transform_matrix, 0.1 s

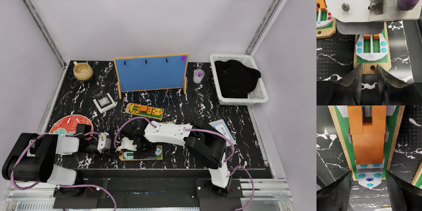R 162 -16 25, 1 1 -100, 100 1 1, 54. L 163 146 25, 3 -96 -29, -100 -2 -2, 22. Camera -124 -21 889, 54 -2 -84, 0 -100 2
right matrix: -0.014 1.000 0.006 0.162 1.000 0.014 0.013 -0.016 0.013 0.006 -1.000 0.025; gripper: 0.054
left matrix: -0.016 -0.999 0.028 0.163 -0.291 -0.022 -0.957 0.146 0.957 -0.023 -0.290 0.025; gripper: 0.022

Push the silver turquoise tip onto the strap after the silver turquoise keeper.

right matrix: -0.015 1.000 0.006 0.163 1.000 0.015 -0.008 -0.022 -0.008 0.006 -1.000 0.025
left matrix: 0.012 -1.000 0.022 0.158 -0.328 -0.025 -0.944 0.149 0.944 0.004 -0.329 0.017
